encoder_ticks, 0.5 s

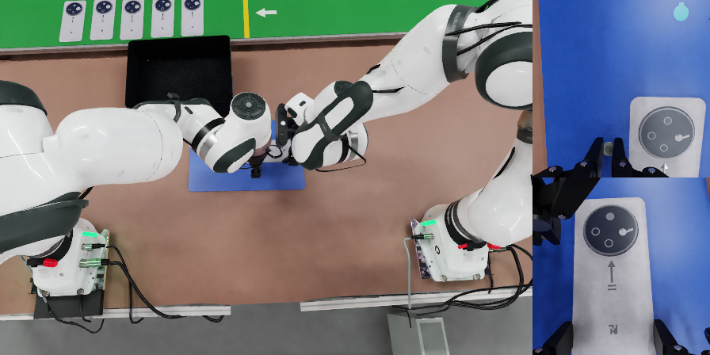R joints 28 27 33 -144 40 186 -73, 258 -84 9, 1 35 -94, 100 -2 1, 73. L joints -102 30 31 -125 -28 150 -140, 202 7 34, 0 -2 -100, 100 1 0, 12. Camera -158 -8 1029, 31 -1 -95, -4 -100 0
2363,2359,2418,413,2500,4165,1212,73,885,2385,2400,627,1727,3750,451,12

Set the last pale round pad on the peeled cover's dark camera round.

2363,2357,2418,410,2500,4162,1213,60,945,2395,2416,675,1752,3698,502,1
